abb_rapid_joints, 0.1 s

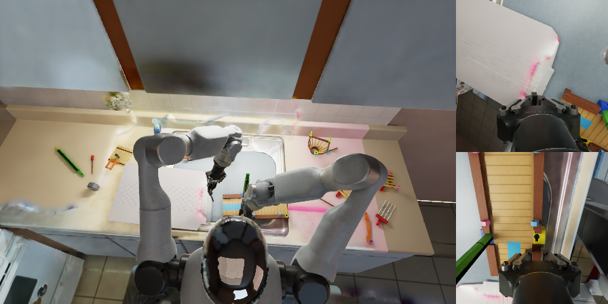R joints -117 -71 67 126 -90 25 11, 289 -30 42, -3 25 -97, -100 -9 1, 19. L joints 123 85 -62 -85 129 21 -78, 382 116 105, -35 28 -89, 35 -85 -40, 12. Camera -95 11 1228, 52 3 -85, 6 -100 1
T_ROB_R: MoveAbsJ [-117.3,-71.2,67.1,126.4,-89.6,25.2,11.0], vmax, fine, tool0;
T_ROB_R: g_MoveTo 19.4;
T_ROB_L: MoveAbsJ [122.5,84.7,-62.4,-85.4,128.7,21.4,-78.2], vmax, fine, tool0;
T_ROB_L: g_MoveTo 11.7;

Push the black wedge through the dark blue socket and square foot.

T_ROB_R: g_MoveTo 0.0;
T_ROB_L: MoveAbsJ [124.8,83.8,-65.7,-82.6,130.4,22.2,-78.7], vmax, fine, tool0;
T_ROB_L: g_MoveTo 0.0;
